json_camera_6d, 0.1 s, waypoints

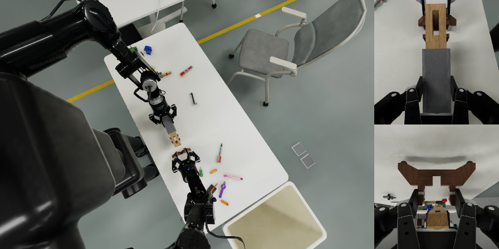R -31 145 772, -31 -53 79, -92 37 -11, 52. L -99 -6 780, 23 64 73, -91 40 -7, 47. Camera 846, 0 -23 -97
{"right": {"position": [-0.031, 0.145, 0.772], "rotation": [0.237, 0.763, 0.602, -0.920, 0.375, -0.112], "gripper": 0.052}, "left": {"position": [-0.099, -0.006, 0.780], "rotation": [0.339, 0.652, -0.678, -0.913, 0.402, -0.070], "gripper": 0.047}}

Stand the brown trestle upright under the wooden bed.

{"right": {"position": [-0.031, 0.144, 0.773], "rotation": [0.265, 0.753, 0.603, -0.911, 0.401, -0.101], "gripper": 0.040}, "left": {"position": [-0.095, -0.001, 0.781], "rotation": [0.341, 0.651, -0.678, -0.912, 0.404, -0.071], "gripper": 0.035}}
